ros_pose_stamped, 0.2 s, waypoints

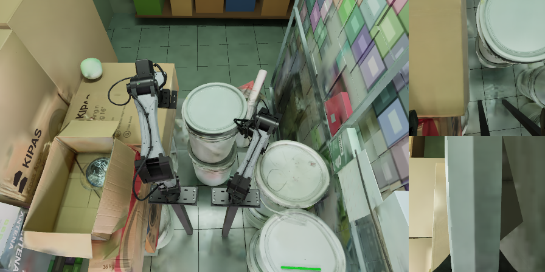R 430 -152 919, 63 78 -8, -3 -8 -100, 20. L 278 173 1280, 46 -3 -89, -3 -100 2, 98. Camera -314 -40 2060, 49 4 -87, 5 -100 -2
right_pose: {position: {x: 0.4302, y: -0.1515, z: 0.9193}, orientation: {x: -0.697, y: 0.237, z: -0.233, w: 0.635}}
right_gripper: {position: 0.0197}
left_pose: {position: {x: 0.2780, y: 0.1726, z: 1.2796}, orientation: {x: 0.971, y: -0.011, z: 0.237, w: 0.014}}
left_gripper: {position: 0.0982}

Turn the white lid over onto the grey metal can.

right_pose: {position: {x: 0.4288, y: -0.1465, z: 0.9004}, orientation: {x: -0.697, y: 0.266, z: -0.224, w: 0.628}}
right_gripper: {position: 0.0138}
left_pose: {position: {x: 0.2781, y: 0.1726, z: 1.2797}, orientation: {x: 0.971, y: -0.011, z: 0.238, w: 0.014}}
